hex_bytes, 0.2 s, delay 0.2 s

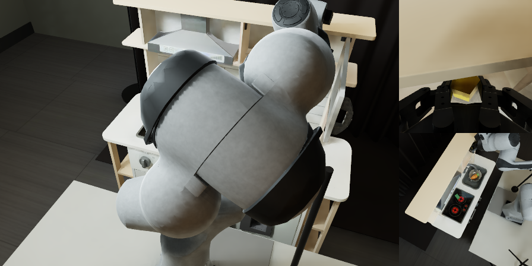R 301 459 844, 40 65 65, 86 -1 -51, 36. Camera 822, 0 66 75, 100 0 0

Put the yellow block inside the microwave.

7FF8057FB800800800FFF
